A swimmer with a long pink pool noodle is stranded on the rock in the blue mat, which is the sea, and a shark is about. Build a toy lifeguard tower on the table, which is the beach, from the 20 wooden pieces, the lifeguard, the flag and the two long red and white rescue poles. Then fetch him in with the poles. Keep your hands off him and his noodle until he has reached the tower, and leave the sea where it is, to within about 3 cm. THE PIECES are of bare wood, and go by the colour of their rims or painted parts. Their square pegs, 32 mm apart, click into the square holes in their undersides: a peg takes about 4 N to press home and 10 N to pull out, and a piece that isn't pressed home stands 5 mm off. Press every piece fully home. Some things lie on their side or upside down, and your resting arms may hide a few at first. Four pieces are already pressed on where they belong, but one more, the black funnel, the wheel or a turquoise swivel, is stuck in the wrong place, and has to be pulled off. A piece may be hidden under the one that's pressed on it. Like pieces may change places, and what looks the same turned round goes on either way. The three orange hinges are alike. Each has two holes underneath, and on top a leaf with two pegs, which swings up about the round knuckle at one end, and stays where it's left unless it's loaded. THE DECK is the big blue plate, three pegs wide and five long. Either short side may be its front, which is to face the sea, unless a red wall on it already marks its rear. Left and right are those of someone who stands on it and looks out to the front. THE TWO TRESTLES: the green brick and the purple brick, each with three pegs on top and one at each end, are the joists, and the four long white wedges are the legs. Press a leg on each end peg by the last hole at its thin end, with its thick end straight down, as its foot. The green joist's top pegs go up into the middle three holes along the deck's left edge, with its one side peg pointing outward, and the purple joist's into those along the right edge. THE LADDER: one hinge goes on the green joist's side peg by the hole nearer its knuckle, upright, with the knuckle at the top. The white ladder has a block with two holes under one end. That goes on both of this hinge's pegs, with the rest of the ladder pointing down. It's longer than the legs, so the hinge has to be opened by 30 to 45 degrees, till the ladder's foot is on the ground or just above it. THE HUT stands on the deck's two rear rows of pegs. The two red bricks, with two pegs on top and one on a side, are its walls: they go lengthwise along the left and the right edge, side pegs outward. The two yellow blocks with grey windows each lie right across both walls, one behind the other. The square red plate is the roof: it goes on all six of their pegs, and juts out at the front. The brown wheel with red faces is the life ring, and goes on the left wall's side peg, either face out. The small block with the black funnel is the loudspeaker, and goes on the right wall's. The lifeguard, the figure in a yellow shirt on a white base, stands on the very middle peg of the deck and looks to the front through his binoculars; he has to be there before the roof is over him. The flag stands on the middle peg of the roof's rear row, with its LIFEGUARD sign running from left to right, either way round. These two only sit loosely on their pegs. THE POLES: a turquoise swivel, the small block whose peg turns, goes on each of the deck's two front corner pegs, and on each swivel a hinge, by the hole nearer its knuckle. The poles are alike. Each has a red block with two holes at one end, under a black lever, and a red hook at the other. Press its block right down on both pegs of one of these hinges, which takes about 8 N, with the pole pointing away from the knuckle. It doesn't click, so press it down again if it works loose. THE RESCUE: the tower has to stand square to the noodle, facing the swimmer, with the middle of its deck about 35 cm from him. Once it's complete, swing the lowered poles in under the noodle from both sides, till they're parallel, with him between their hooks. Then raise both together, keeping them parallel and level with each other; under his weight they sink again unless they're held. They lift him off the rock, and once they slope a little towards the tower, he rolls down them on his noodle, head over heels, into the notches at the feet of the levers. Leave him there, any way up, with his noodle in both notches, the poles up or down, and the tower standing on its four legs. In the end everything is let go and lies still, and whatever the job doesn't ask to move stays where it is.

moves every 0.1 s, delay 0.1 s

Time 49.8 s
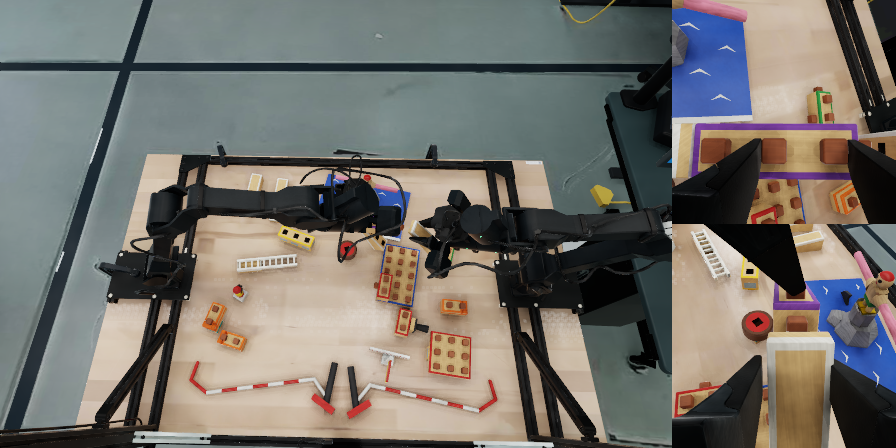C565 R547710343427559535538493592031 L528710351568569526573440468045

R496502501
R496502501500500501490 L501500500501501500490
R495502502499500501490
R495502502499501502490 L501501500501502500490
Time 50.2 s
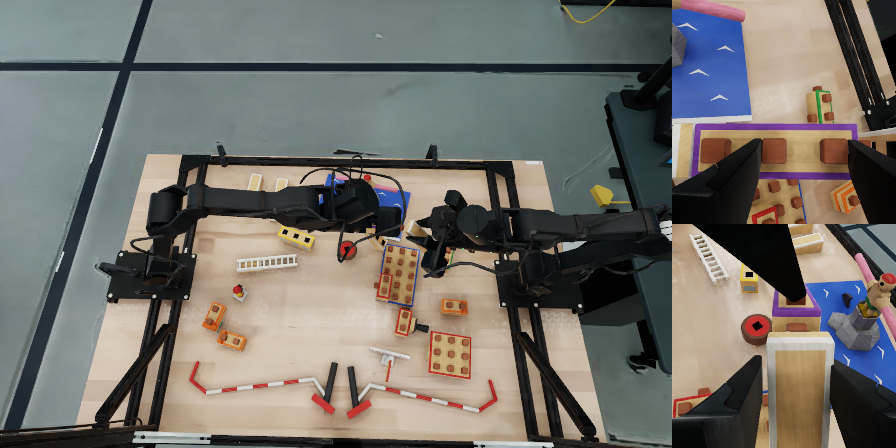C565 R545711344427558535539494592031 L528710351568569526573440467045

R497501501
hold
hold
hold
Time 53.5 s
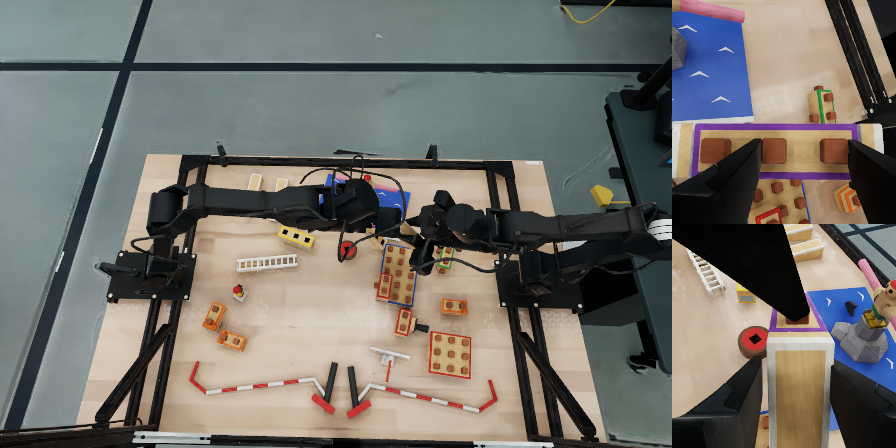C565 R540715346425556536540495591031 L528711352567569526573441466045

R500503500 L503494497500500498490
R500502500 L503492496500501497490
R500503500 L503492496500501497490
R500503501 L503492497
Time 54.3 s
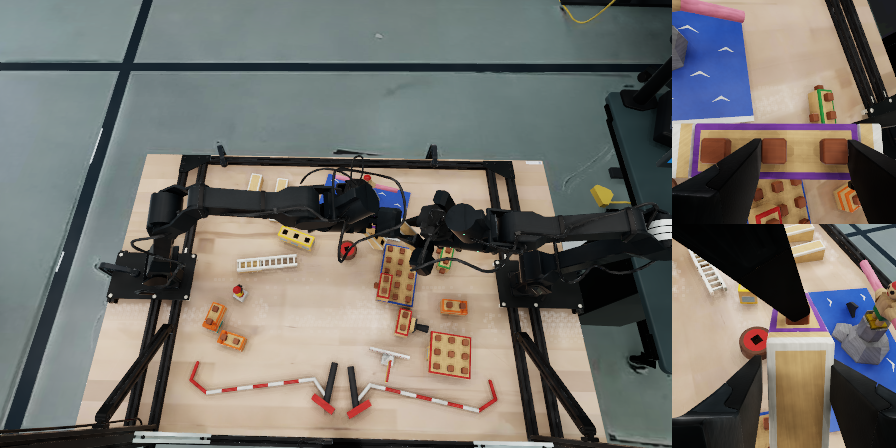C565 R540715346425556536540495592031 L528711351567569526573442466045

L501498500
R500500500 L501497500499500499490
R500500500 L500500500
R501499500 L500500501500499500490
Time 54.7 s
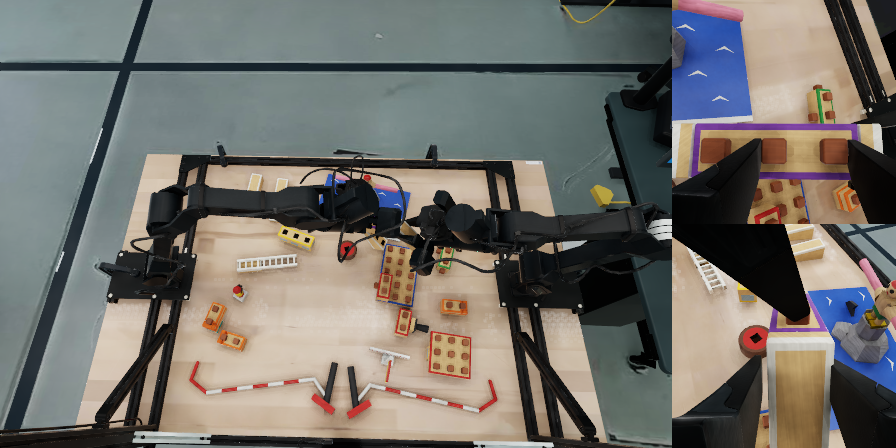C565 R540714346425556536540495591031 L528711351568569526573441466045

L499502502
R500499500
hold
hold
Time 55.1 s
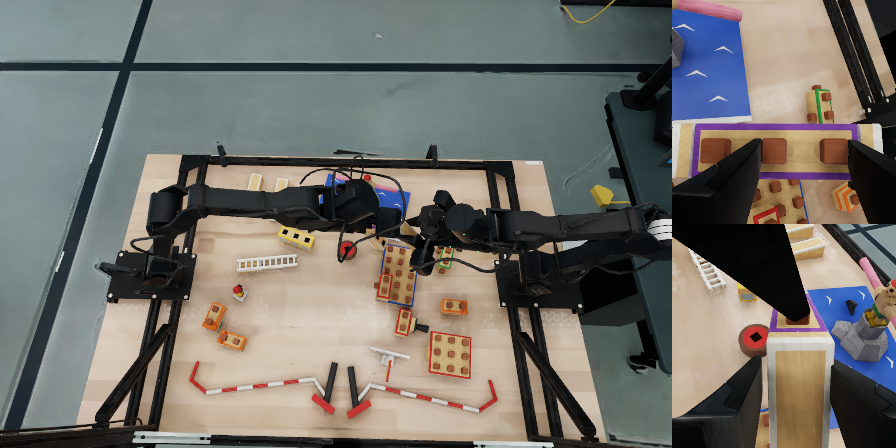C565 R540714346426557536540495592031 L528711351568569526573441466045

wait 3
R500500500500500501514
R500500500500500501512
R500500500500500500510
hold
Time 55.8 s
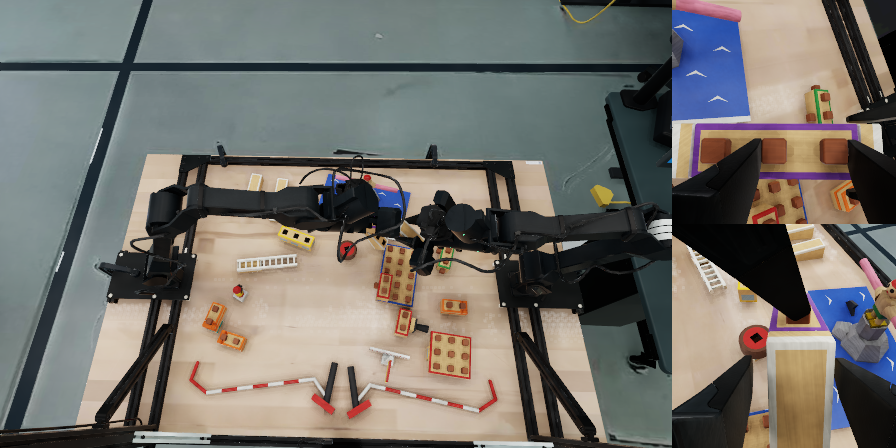C565 R540715346426556536540495591042 L528710351568568526572440466045

hold
hold
R504497497
R509494495
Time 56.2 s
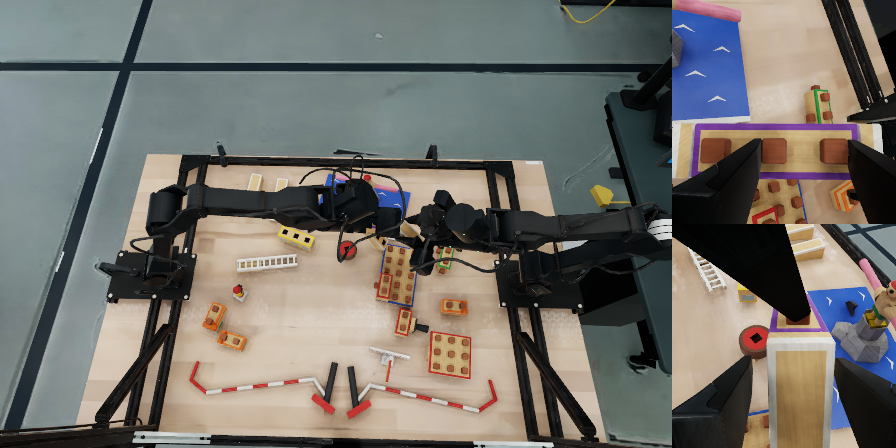C565 R540714346425556536540495592042 L528710351568568526572440466045

R510493495
R511493497
R512493496
R513493496500500499500
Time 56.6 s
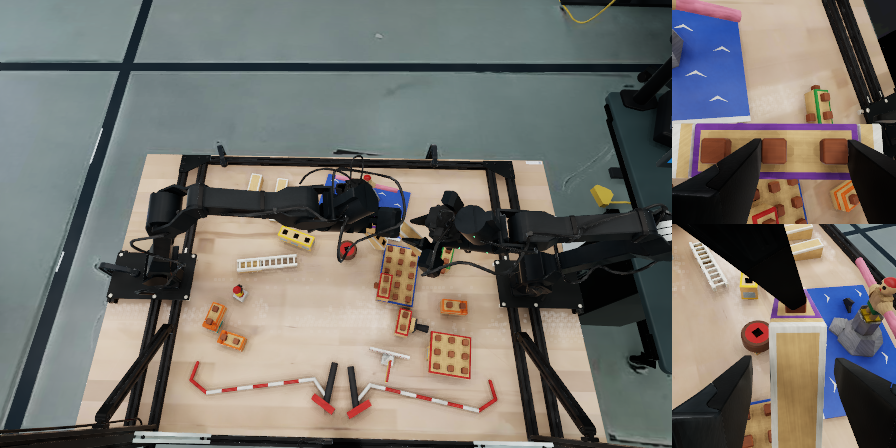C565 R544712344425556536540495592042 L528710351568568526572440466045

R513493496
R512493497
R512498501501500498500 L500500498500501501490
R512503505501500495500 L499501497501502502490
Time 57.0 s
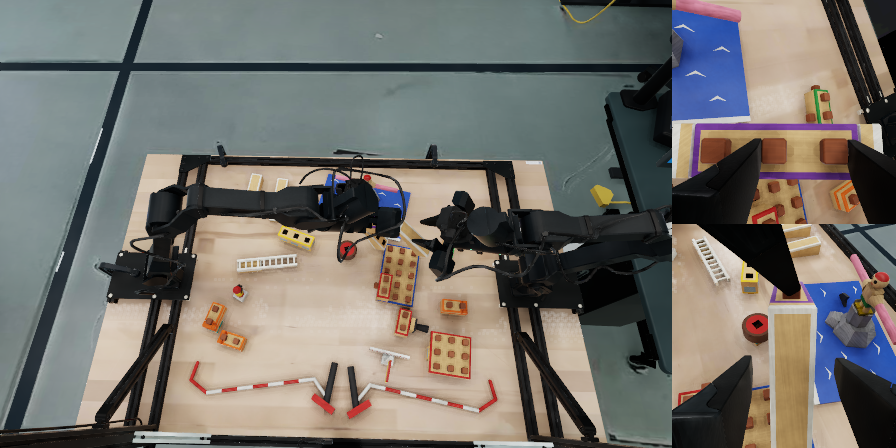C565 R549709343426557536540494592042 L528710351568568526573440466045

R513505506500500495500 L500500496501503502490
R513505505500500495500 L500500496501503501490
R513505506500500495500 L500500497501502501490
R513505506501499495500 L499500495501503501490
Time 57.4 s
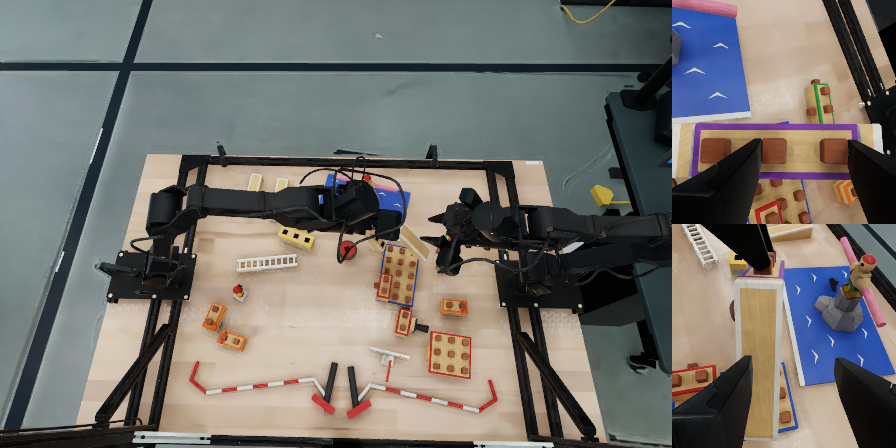C565 R555711345430562536540491591042 L528710350568569524572442463045

R513505506501499495500 L499499496501503501490
R508503504 L499500498
R508505503500500497500 L500500496501502501490
R510506504499500496500 L500499494502503502490
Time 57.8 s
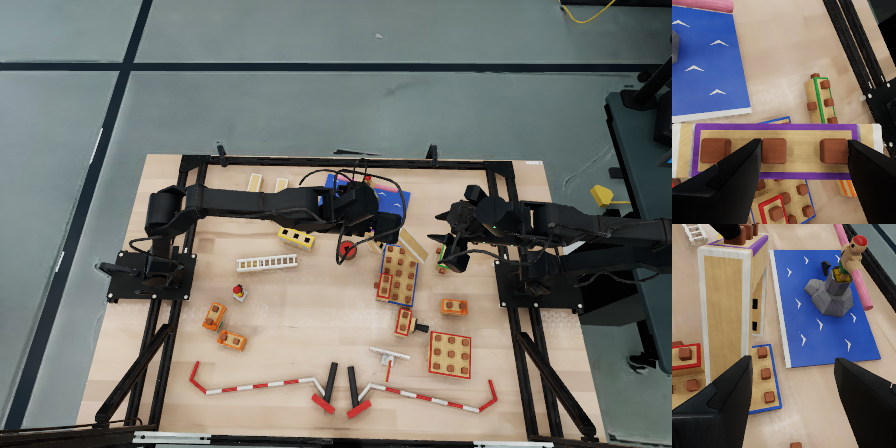C565 R559712347433565536538488592042 L527710349568570523572443460045

R513508505499500495500 L499499494502504502490
R512508505499500495500 L499499494502504502490
R512508505499500495500 L499500494502504502490
R512509505499499495500 L499499494502504502490
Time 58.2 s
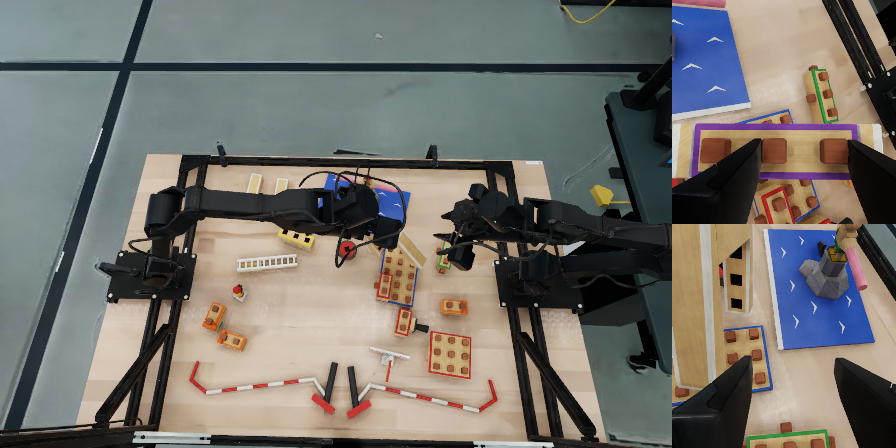C565 R564715349438570535537487592042 L527710346567571521571446455045

R512509504499499495500 L499499494502504502490
R510507503499499496500 L500498495501504501490
R510506502499499497500 L499499495501504501490
R511508502498499497500 L499499493502504501490
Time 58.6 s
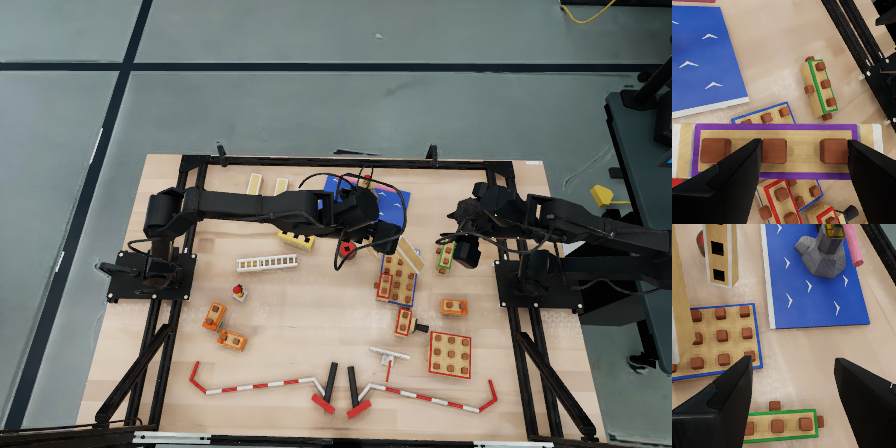C565 R568718351442574534536486592042 L527709344567572519570449450045

R513509502498499496500 L498501493502505502490
R513509502498500496500 L498501492502505502490
R513509501498500496500 L499499493502505502490
R512509501498499496500 L499499494502504502490
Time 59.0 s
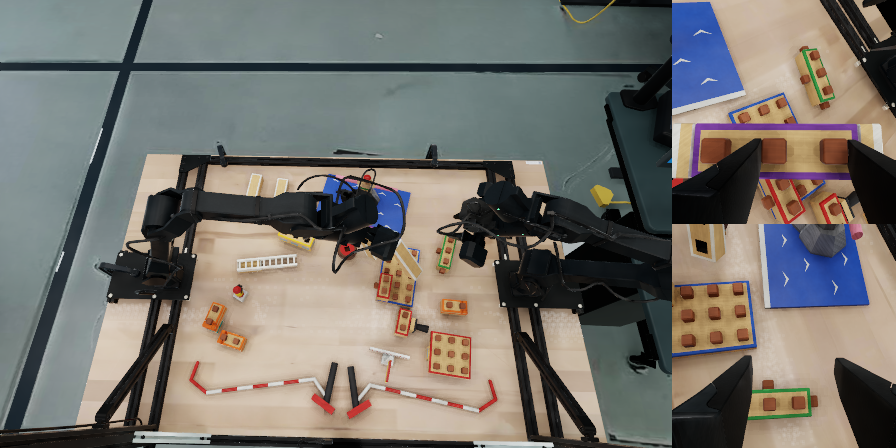C565 R573721352445578531535487593042 L526709341566573516567451444045

R513508501497499496500 L498499493502505502490
R510506501498499497500 L499501494502504502490
R509507500497499498517 L499499494502504501490
R510510498497499498517 L498499494502504501490
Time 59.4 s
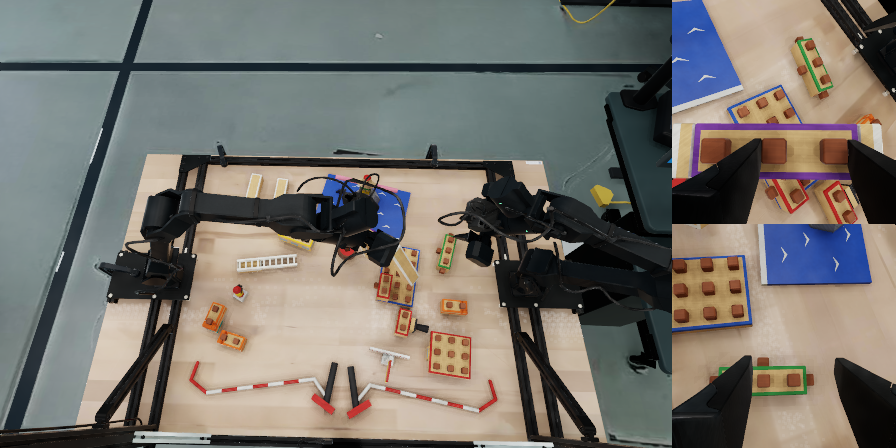C565 R578724352449581528533488594045 L526708339565574514565455439045

R511511497496500498511 L497500493502505502490
R511510497496500497500 L498499493502505502490
R511510497496500498500 L498499493502505502490
R511510497496499498500 L498499493502505502490
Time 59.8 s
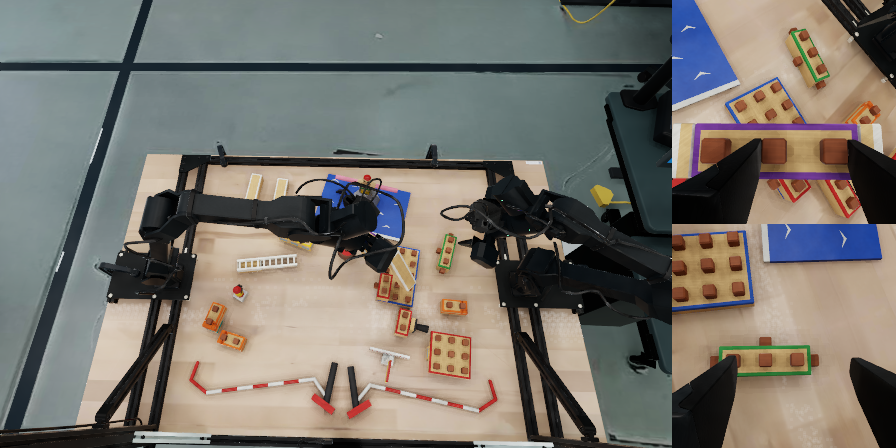C565 R582728351451584524533492594059 L525708336565575512562458434045

R511510497496499498500 L498499492502505502490
R509508498497499498500 L498500494501504501490
R504510498 L498499493502504501490
R501513499498500500500 L498500492502506502490
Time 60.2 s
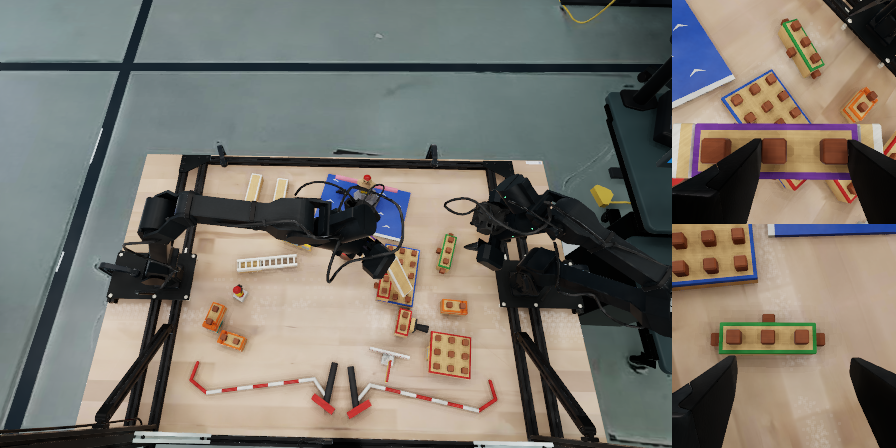C565 R586732350453586519531496595059 L524708333564576510558460429045

R499515499497500500500 L497499491503507502490
R499515499497500500500 L497499490503507502490
R499515498497500500500 L497499489503507502490
R500511499 L498500493502505502490
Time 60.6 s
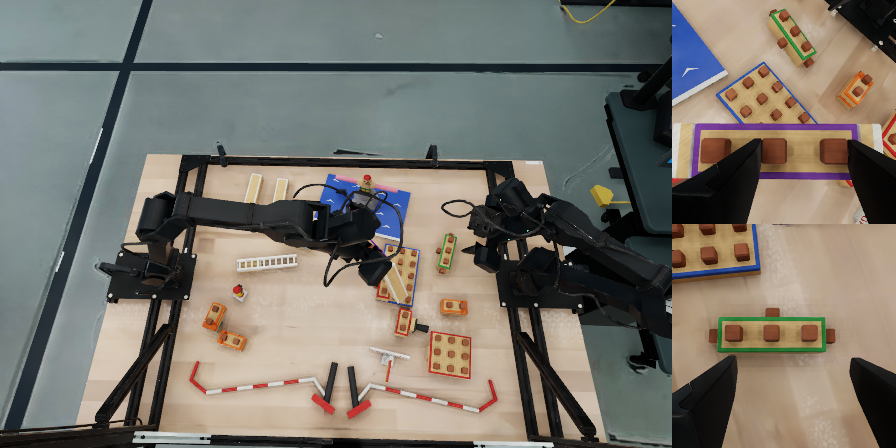C565 R585738349453587516531500595059 L523707329562578506552465422045

R500505500 L497500492502506502490
L495499488503509502490
L494500485504511503490
L495500488504509503490
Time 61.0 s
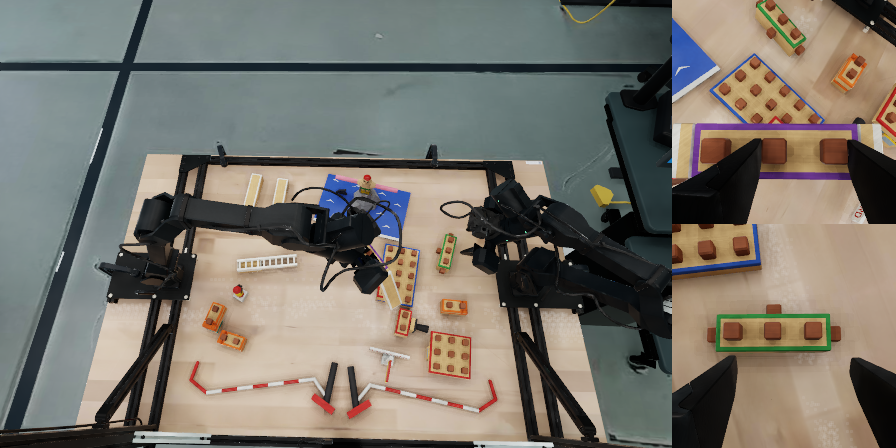C565 R585739350453587515532500595059 L521707326561579503545469416045

L495499488503508502490
L494500488504509502490
L494500486504511503490
L495500489503509503490
